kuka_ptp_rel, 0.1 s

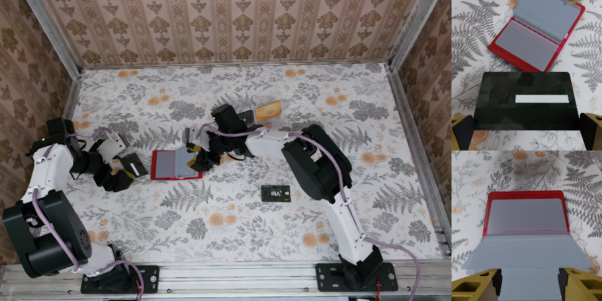R joints 40 130 86 -1 -41 -32, 345 131 43, -3 84 -54, 100 2 -2, 45. L joints 21 82 56 -55 35 73, 278 310 112, 32 -49 -81, -82 -57 2, 84. Camera -162 -1 947, 50 3 -86, 0 -100 -3

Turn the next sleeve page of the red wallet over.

R: PTP_REL {A1 0.03, A2 0.01, A3 0.10, A4 -0.14, A5 0.13, A6 0.11}
R: GRIP(46.2)
L: PTP_REL {A1 -0.01, A2 -0.02, A3 0.15, A4 0.01, A5 0.01, A6 0.03}
L: GRIP(76.9)
